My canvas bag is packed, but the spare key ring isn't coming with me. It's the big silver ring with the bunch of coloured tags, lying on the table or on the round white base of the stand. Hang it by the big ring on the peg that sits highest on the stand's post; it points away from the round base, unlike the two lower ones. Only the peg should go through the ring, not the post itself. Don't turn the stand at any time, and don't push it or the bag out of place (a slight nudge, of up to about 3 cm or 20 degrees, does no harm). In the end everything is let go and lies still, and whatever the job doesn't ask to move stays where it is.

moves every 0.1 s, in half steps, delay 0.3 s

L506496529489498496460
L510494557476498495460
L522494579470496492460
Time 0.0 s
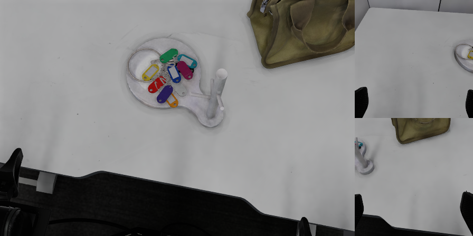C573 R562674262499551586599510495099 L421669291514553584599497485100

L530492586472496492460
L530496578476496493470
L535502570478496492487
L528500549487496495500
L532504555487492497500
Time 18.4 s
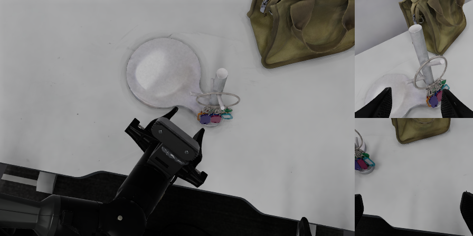C573 R562674262499551586599510495099 L503670302543546577578524442050

done
